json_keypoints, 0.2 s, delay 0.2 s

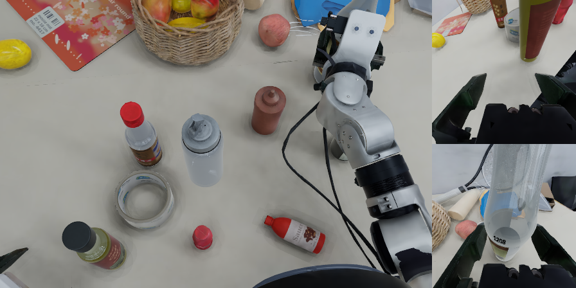R 481 -202 123, 88 -38 -30, -40 -92 0, 63. L 178 292 54, 65 -48 -59, -70 -68 -22, 82. Camera 99 58 668, 37 -4 -93, -12 -99 0
{"right": {"points": [376.1, -156.6, 158.1, 497.7, -164.5, 122.7, 464.6, -240.4, 122.6]}, "left": {"points": [100.2, 349.7, 124.7, 142.8, 257.4, 43.0, 214.0, 326.7, 65.4]}}

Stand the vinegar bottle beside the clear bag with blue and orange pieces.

{"right": {"points": [375.3, -154.3, 156.7, 494.4, -166.2, 119.2, 465.8, -232.9, 119.9]}}
